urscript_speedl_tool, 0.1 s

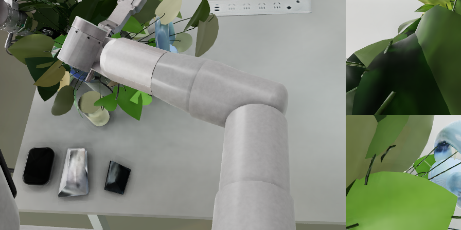R -204 745 544, 9 88 47, 85 17 -49, 43. L -348 742 620, 38 87 31, 85 -21 -48, 45. Camera 857, -11 88 47, 99 13 0

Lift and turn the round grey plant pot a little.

speedl(in_tool([0.000, 0.000, 0.000, 0.00, 0.00, 0.00]), a=5) # right
rq_move(118) # right
speedl(in_tool([0.000, 0.000, 0.000, 0.00, 0.00, 0.00]), a=5) # left
rq_move(109) # left
